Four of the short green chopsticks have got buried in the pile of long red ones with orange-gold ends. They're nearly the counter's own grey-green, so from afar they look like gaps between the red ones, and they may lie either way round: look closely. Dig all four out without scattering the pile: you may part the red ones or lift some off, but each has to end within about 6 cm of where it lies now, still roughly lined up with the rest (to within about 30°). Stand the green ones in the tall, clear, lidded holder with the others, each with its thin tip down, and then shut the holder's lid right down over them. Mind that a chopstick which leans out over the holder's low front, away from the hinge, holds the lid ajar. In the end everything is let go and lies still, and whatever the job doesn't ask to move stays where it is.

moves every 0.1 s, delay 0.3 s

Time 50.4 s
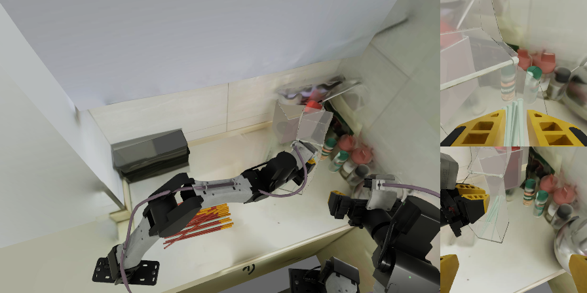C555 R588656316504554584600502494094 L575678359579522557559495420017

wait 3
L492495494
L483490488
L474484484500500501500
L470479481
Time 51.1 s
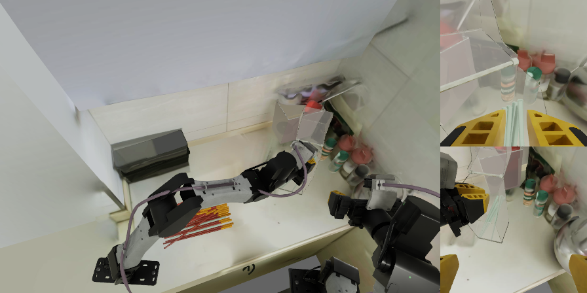C555 R588656316504554584600502494094 L575678358579522557559495420017

L471481480500501501500
L469494482498502506500
L466507483496502512500
L470514486496503513500
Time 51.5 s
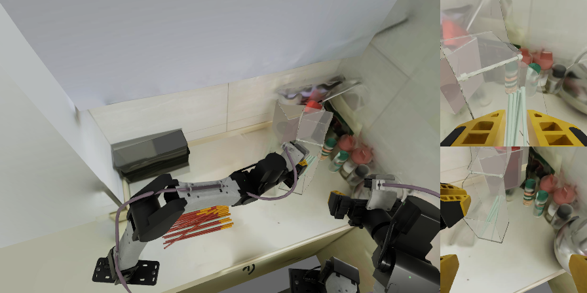C555 R588656316504554584600502494094 L565672354579523557559495420017

L472519489495504515507
L471525491494506519507
L468530494493506521507
L467529496493506521500
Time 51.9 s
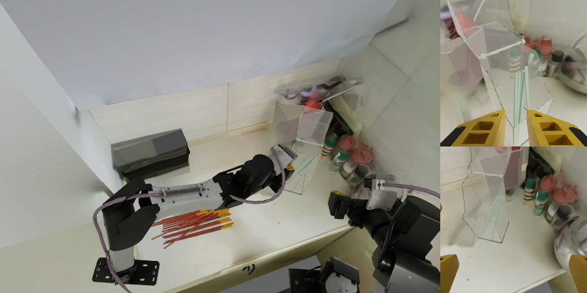C555 R588656316504554584600502494094 L553671348577533555559499419018

L468528494493507521506
L468528494493507521500
L468527494493507521505
L468526495493507520500
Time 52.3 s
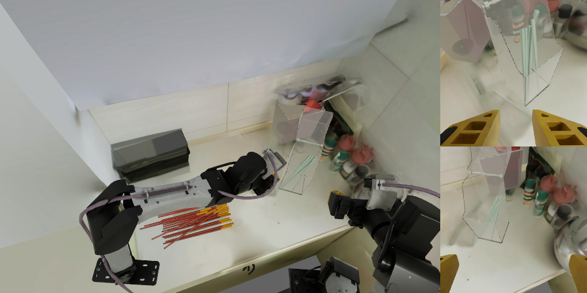C555 R588656316504554584600502494094 L542680346568555549554507416027

L469524496493507520506
L470521497494507519505
L472518497494507519506
L473516499494507518500
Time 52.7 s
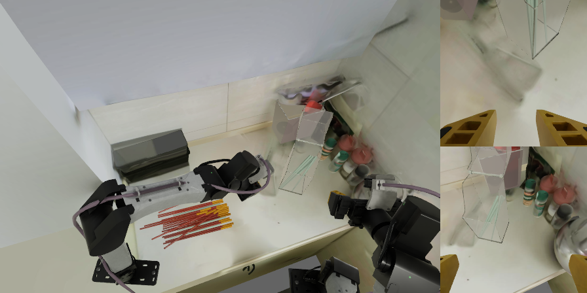C555 R588656316504554584600502494094 L528691343553575539547513413034

L474517501494506518505
L476519502494506517500
L486517504496504513500
L491521504496503512500
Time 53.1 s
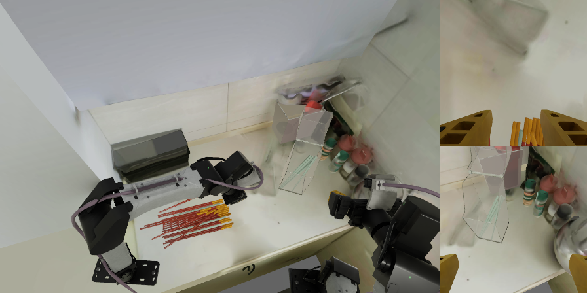C555 R588656316504554584600502494094 L515699340534589530538516409041

L493523505496502511500
L492524505495501511500
L493522505496501510500
L496516506497500507500
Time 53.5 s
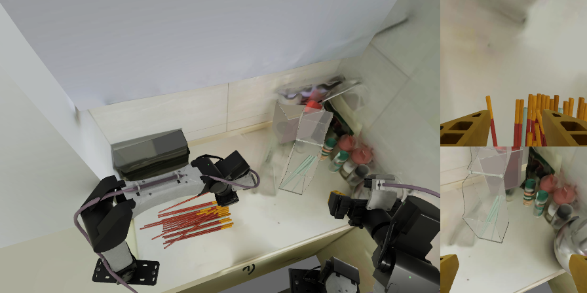C555 R588656316504554584600502494094 L509703338523594524531517406043

L498514506497500506500
L499515506497499505500
L500516506497499505500
L500516506497499505500
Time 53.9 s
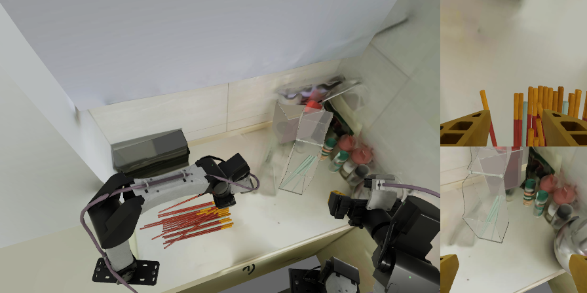C555 R588656316504554584600502494094 L506708338516596521528516405043

L500516506497499505500
L500516506497499505500
L501512506498499504500
L501509507498499503500
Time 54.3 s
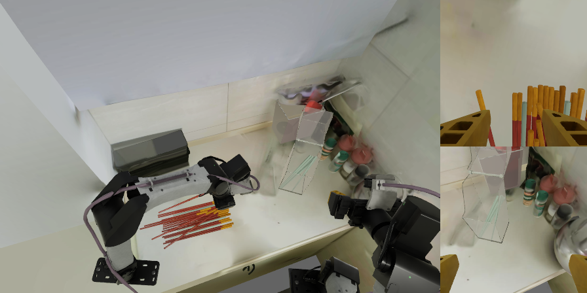C555 R588656316504554584600502494094 L506711338513597519527515405043

L501507507499499502500
L502507506
L502508506499499503500
L501508506499499503500
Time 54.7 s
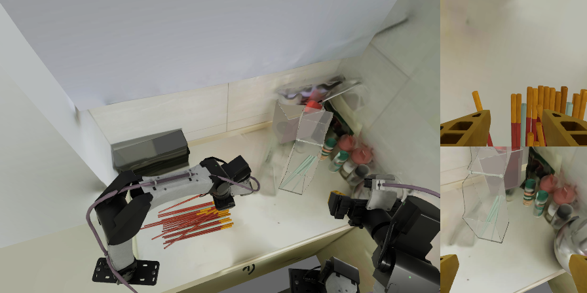C555 R588656316504554584600502494094 L506712338511598519527515405043

L502507506499499502500
L502508506498499502500
L502508505498499502500
L502508505498499502500
L502508506498499502500
L502508506498499502500
L502507506498499502500
L498517505497498504460
L495527505495497506460
L493535504494497508482
L492538503494497508500
L492535501494498508500
L491533499494498508500
